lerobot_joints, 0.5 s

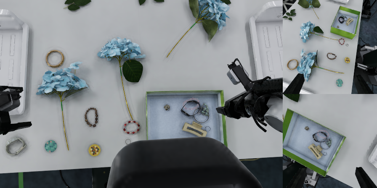R joints -13 -73 10 -131 -66 75 -68, 274 -268 226, 17 20 -96, 43 -90 -11, 87. L joints -9 54 30 -106 101 99 151, 284 320 324, 14 -68 -72, -96 -27 7, 88. Camera 166 13 1055, 18 -1 -98, -6 -100 0
{"right_j1.pos": -13.2, "right_j2.pos": -72.7, "right_j3.pos": 9.8, "right_j4.pos": -130.9, "right_j5.pos": -66.0, "right_j6.pos": 75.1, "right_j7.pos": -68.0, "right_grip.pos": 99, "left_j1.pos": -9.2, "left_j2.pos": 54.5, "left_j3.pos": 30.5, "left_j4.pos": -105.8, "left_j5.pos": 101.1, "left_j6.pos": 99.4, "left_j7.pos": 150.7, "left_grip.pos": 100}

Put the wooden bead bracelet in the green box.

{"right_j1.pos": 16.2, "right_j2.pos": -80.2, "right_j3.pos": -20.4, "right_j4.pos": -129.4, "right_j5.pos": -81.7, "right_j6.pos": 65.2, "right_j7.pos": -94.4, "right_grip.pos": 100, "left_j1.pos": -9.2, "left_j2.pos": 54.5, "left_j3.pos": 30.5, "left_j4.pos": -105.8, "left_j5.pos": 101.1, "left_j6.pos": 99.4, "left_j7.pos": 150.7, "left_grip.pos": 100}
